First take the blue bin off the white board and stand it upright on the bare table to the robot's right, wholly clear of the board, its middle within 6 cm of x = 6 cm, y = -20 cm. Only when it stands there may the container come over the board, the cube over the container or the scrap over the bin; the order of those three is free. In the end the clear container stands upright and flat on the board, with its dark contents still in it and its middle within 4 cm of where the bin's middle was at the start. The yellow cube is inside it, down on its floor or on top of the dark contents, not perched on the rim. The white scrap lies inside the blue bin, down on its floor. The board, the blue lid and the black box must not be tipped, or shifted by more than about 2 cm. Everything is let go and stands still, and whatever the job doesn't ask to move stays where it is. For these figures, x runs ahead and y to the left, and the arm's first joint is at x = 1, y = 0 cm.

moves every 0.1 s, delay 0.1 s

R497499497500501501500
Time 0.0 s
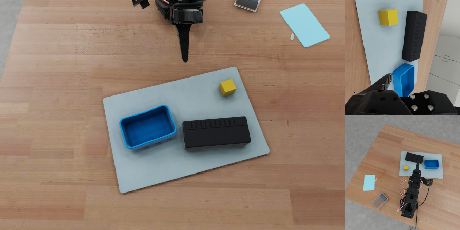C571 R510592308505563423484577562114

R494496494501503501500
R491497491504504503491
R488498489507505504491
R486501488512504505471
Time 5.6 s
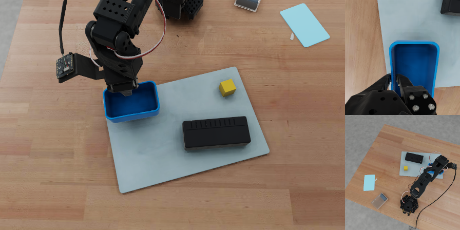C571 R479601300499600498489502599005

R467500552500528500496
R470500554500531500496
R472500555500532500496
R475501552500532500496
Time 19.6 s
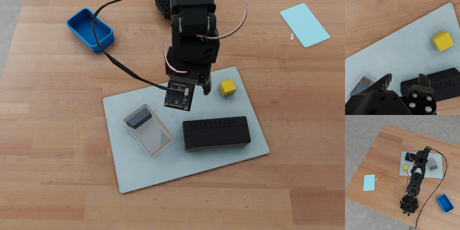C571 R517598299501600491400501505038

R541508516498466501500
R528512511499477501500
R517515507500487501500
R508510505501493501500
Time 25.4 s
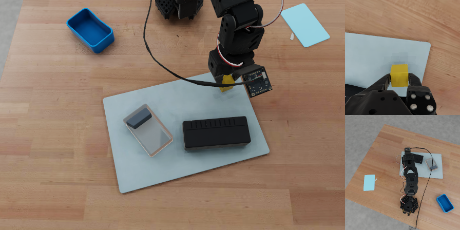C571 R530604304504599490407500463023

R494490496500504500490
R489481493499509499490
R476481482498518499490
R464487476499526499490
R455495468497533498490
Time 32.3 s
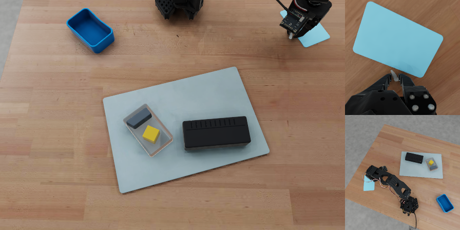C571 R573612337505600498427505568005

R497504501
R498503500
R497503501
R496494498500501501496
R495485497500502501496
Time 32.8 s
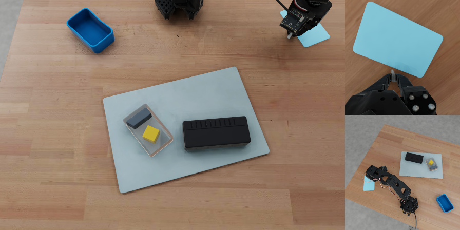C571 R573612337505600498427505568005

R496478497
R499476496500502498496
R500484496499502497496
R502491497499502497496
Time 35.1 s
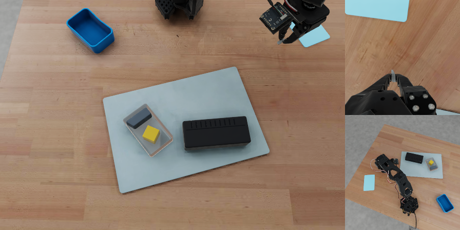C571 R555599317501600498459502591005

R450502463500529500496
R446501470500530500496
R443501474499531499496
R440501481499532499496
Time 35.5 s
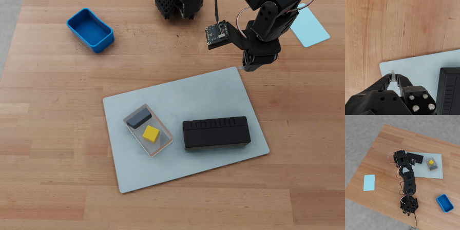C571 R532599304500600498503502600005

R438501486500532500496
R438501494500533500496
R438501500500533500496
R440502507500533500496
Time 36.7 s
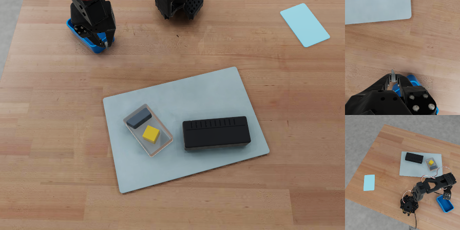C571 R463599326498600498600502505005

R474507539500525500496
R484512529500517499496
R491517520500511499496
R497523509500505499496
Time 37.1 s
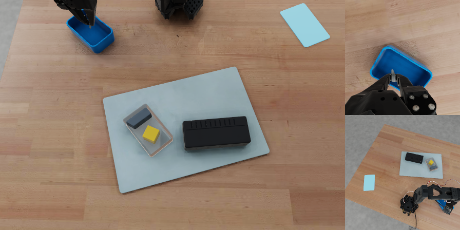C571 R455602339498600499597502476005

R501527503
R502522500
R502515500
R501508500500499500514
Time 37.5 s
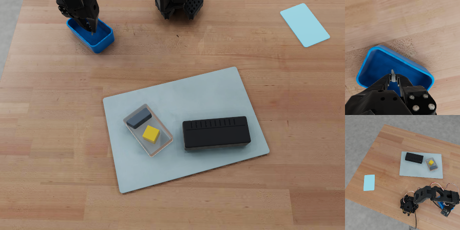C571 R455610340499600499597501475005

R502504501500500499512
R501503500500499499509
R501502500
R501502500
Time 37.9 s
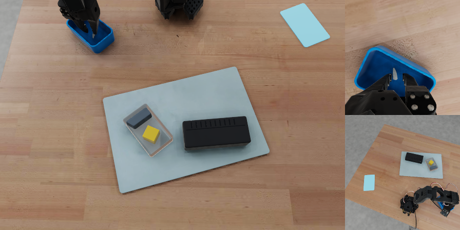C571 R455610340499600499597501475015

R500502499
R501502500
hold
hold
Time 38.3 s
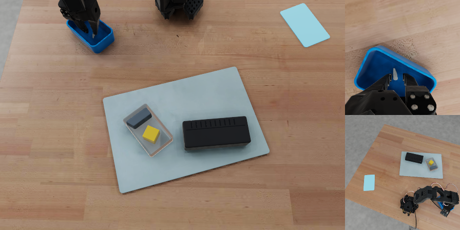C571 R455611340500600499597500475016

hold
hold
R499489499500500501500
R498477499
R500470499500499501500
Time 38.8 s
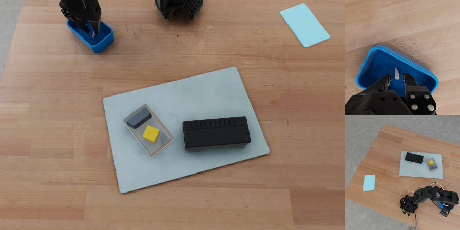C571 R456608340502600500597498475016

R499467497
R509472493499495502515
R516478490499492503515
R522485486498488505529
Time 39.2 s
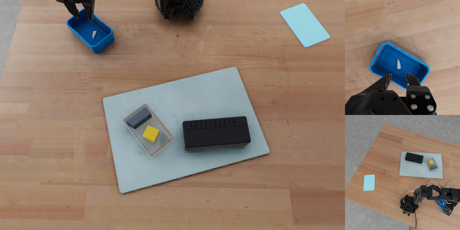C571 R458597338497600498598503480028

R525490484497486507522
R521494486497487506513
R516497488498489504500
R509498493499494502500
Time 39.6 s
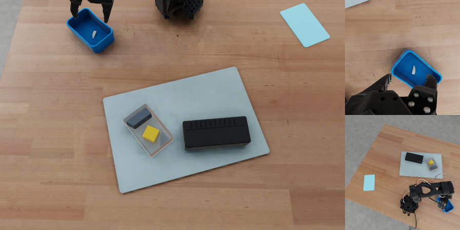C571 R467594332492600495600508497049

R503498497499497501500
hold
hold
hold
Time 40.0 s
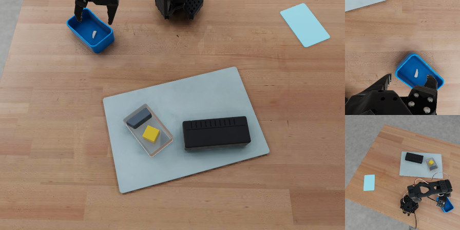C571 R468594332491599494600509499049

hold
hold
hold
hold
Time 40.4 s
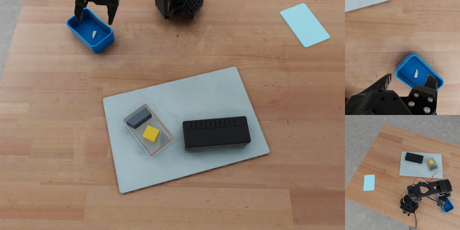C571 R468594332491599494600509499049

hold
hold
hold
hold
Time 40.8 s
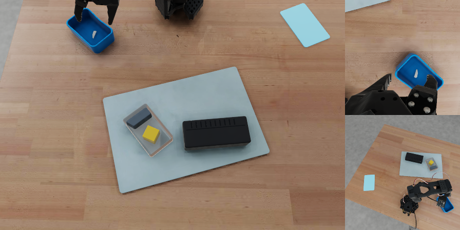C571 R468594332491599494600509500049

hold
hold
hold
hold
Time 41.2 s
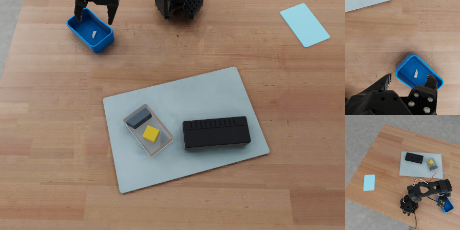C571 R468594332491599494600509500049

done
